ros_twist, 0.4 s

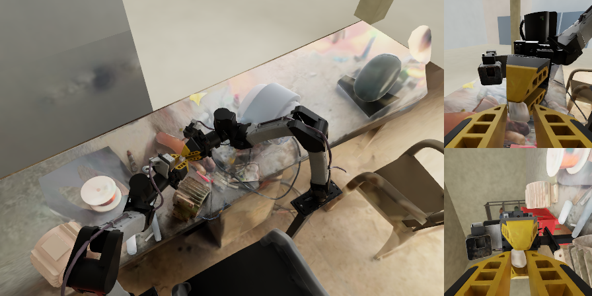R 315 15 233, -4 100 -6, 1 -6 -100, 15. L 305 33 229, 35 -94 3, -94 -35 2, 26. Camera -194 189 1037, 48 -31 -82, -52 -85 2

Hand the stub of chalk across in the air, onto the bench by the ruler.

right_twist: {linear: {x: 0.000, y: -0.001, z: -0.001}, angular: {x: -0.01, y: 0.00, z: -0.01}}
right_gripper: {position: 0.010}
left_twist: {linear: {x: 0.001, y: 0.001, z: 0.000}, angular: {x: -0.01, y: -0.01, z: 0.01}}
left_gripper: {position: 0.012}
